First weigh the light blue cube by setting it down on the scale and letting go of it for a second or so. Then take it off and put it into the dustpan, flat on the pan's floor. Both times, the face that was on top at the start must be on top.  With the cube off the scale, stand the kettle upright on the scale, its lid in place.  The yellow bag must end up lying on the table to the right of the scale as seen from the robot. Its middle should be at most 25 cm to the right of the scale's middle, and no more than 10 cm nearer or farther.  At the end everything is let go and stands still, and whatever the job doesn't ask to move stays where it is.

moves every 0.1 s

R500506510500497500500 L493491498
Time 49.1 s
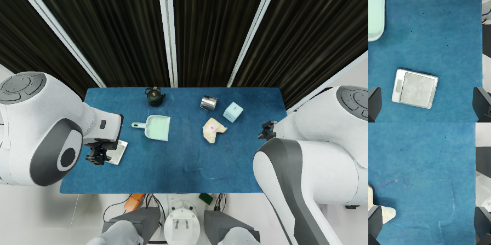C567 R563634281502600502494503400085e555552162 L438635287501600501493501400085e431553167

R501512520500493500500 L486483496
R501520532499489500500 L472480491
R502526540498487500500 L459480486
R502529545497485500500 L452483483
R503531548497485500500 L449487481
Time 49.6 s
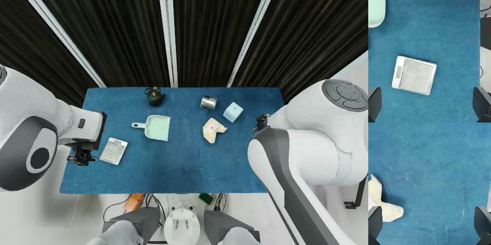C567 R563640291501600504506504400085e556548172 L428629285501600502494503400085e431555164

R503531550497484500500 L449491481
R503531550497484500500 L450494481
R503524539498488500500 L464496485
R503523539498488500500 L464497484497501500500
R503523540498487499500 L462498484497502501500
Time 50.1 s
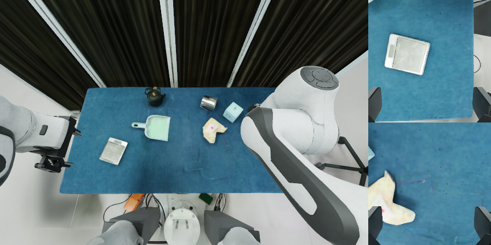C567 R563649305500600503521503402085e558544191 L412627280501600503494503400085e432557160

R503525544498485499500 L455498483497502501500
R502522536498488499500 L464498485
R503524538498488500500 L462498484
R503526541499487500500 L460498484
R503528545499486500500 L455499482
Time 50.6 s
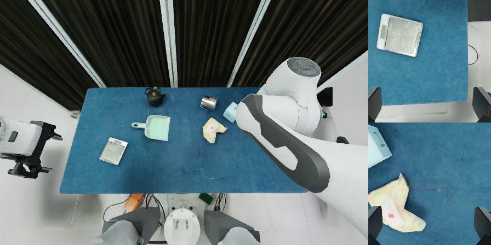C567 R564655317500600502536502407085e559544206 L398627276500600502494502400085e432557160

R502523537499489500500 L464499485
R501525538499488500500 L463501485
R501527541499487501500 L461503485497501500500
R501529545499486501500 L455504484497501500500
R500525537499489501500 L463504487497501500500
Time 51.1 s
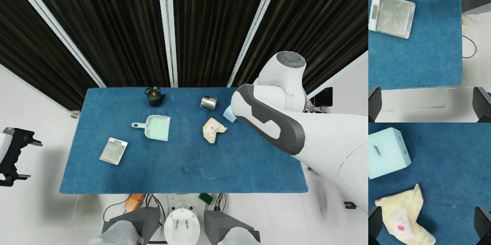C567 R565663329501600501549501413085e559547221 L384627271500600503494503400085e432557159

R500528538499489501500 L463508488497501499500
R500530540499488501500 L462512489497501500500
R501533544499486501500 L457516489497502500500
R500527535499489501500 L466514493
R500529533499490501500 L474515496
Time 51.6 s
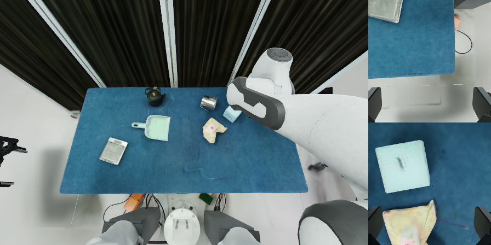C567 R565672340501600500561500421085e559553235 L373630267501600501494501400085e431556162

R500529530499490501500 L483515499
R500528528500490501500 L487515500
R500526526500491501500 L489515499
R499523522500493501500 L490514498
R499517517500495501500 L492512498
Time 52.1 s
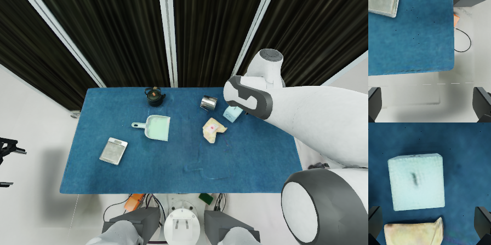C567 R566680347501600499569498427085e559558244 L370633267501600500494500400085e430554164

R499515514500495502500 L494510498
R499514511501496502500 L495508498
R499514510501496502500 L495508498
R499515509501496502500 L496507498
R499515509500496502500 L497507498
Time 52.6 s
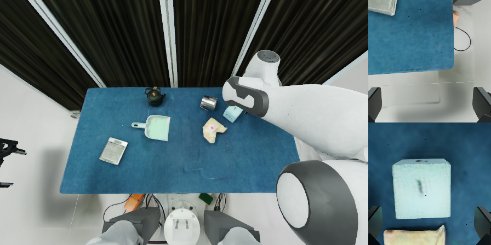C567 R566683349501600499571499430085e559560247 L369634267501600500493500400085e430554165

R498515509500496501500 L498505499
R498512508500497501500 L499502500
R498510507
R499507506
R500505506
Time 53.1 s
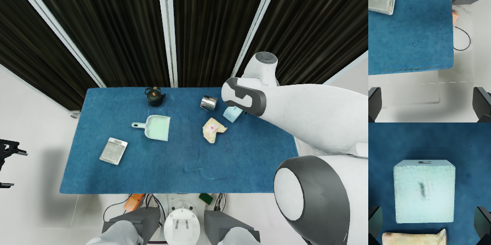C567 R565685349501600499573498432085e559561249 L368636267500600500493500400085e430554165

R500505506
R500505506
R500505505
R500504503
R499503502
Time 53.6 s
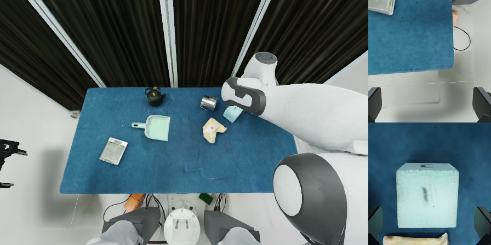C567 R566687351501600499574499432085e559562250 L368636267500600500493500400085e430554165

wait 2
R499498500
R500498499
R500499499
R500499498
R500499498
R500499498
R500499498
R500499498
R500499498
R500499498
R500499498
R500499498
R500499498
R500499498
R500499498
R501510499
R503520501
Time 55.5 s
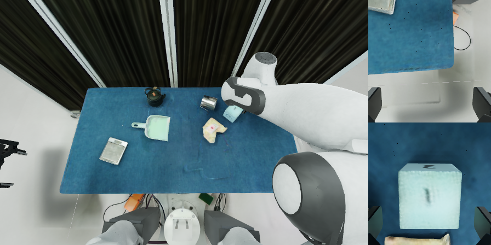C567 R565687351500600499574499432085e559563250 L368635267500600500493500400085e430554165

R503532501
R503543504
R502546505
R501545506
R501532507
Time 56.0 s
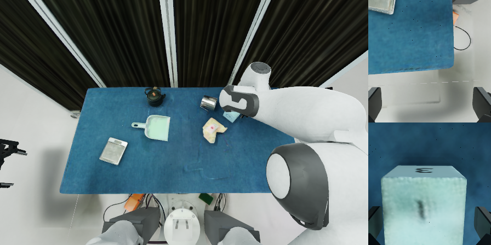C567 R566698350501600498574499432085e560567255 L368635267500600500493500400085e430554165

R501519508
R500509509
R500504509502500501460
R500503509502500501460
R500504508501500501460
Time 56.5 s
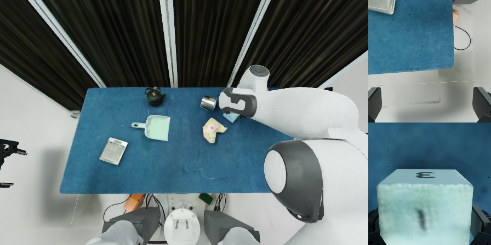C567 R566701351500600499574500432069e560569257 L368635267500600500493500400085e430554165

R500505505500500500460
R500505503500500500460
R500506501499500500460
R500506501499500500460
R500506500499500500460
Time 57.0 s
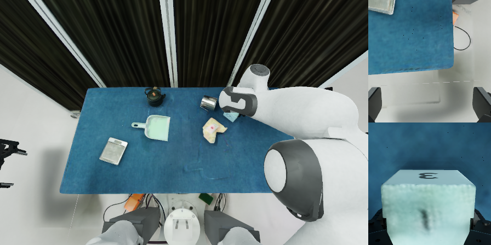C567 R566701352500600500573500432060e560569257 L368635267500600500493500400085e430554165

R500506500
R500506500
R500506499
R500506499
R500496499
R500486499
R500478498
R500471497
R500474494
R500479492
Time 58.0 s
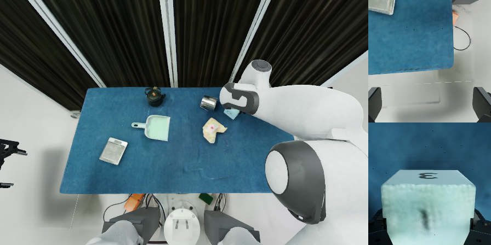C567 R566697354500600501573501432060e560568256 L368635267500600500493500400085e430554165

R499485490
R499490490
R499492489
R500492491
R500493493
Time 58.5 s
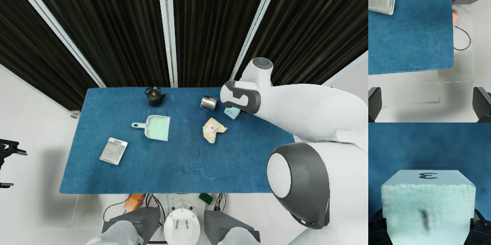C567 R566694353500600500574500432060e560567255 L368635267500600500493500400085e430554165

R500495494
R501498495
R501501497
R501502499
R501502501
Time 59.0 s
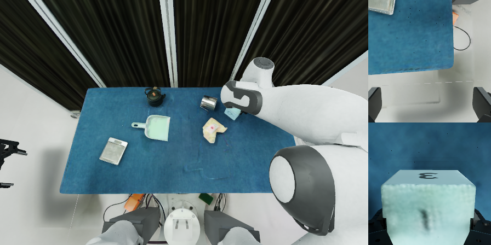C567 R566693351499600499574500432060e560566253 L368635267500600500493500400085e430554165

R501501502
R501501502
R501501502
R501501502
R500501502
R500501503
R500501503
R500501503
R500501502
R500501502
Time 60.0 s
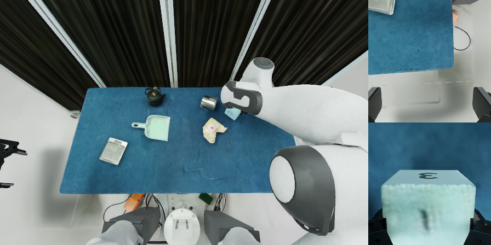C567 R566693351500600499574499432060e560565253 L368635267500600500493500400085e430554165

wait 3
R498489500500499500490
R496477500
R481461494500496500490
R467448488500495500490
R457451481499495500490
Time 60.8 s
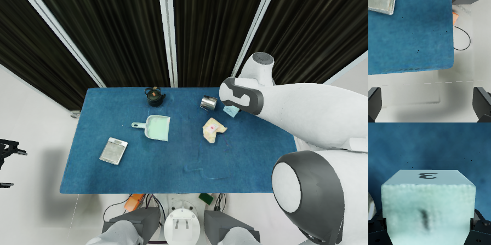C567 R561686353500600501576501435060e559563250 L368635267500600500493500400085e430554165

R452460475498495500490
R452472470498495500490
R466485473497497499490
R468492473497497499490
R467495474497497499490
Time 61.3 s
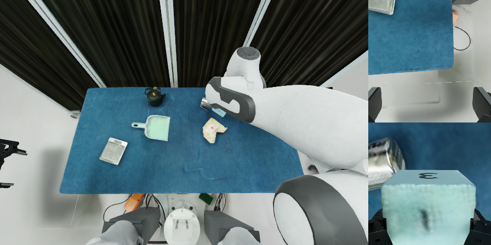C567 R546677348500600502579501438060e555558243 L368635267500600500493500400085e430554165

R462496474498497499490
R469495477498497499490
R466495477499497499490
R465495477499497500490
R461496476499497500490
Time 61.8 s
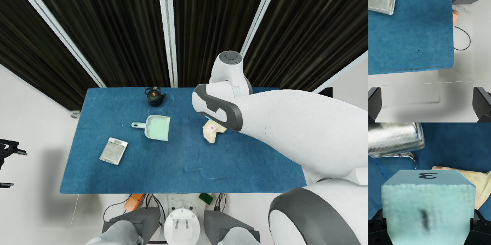C567 R531677342500600500581500442060e552556241 L368635267500600500493500400085e430554165

R469496479
R467497479500497499490
R465497479500497499490
R461498479500496499490
R469498482500497500490
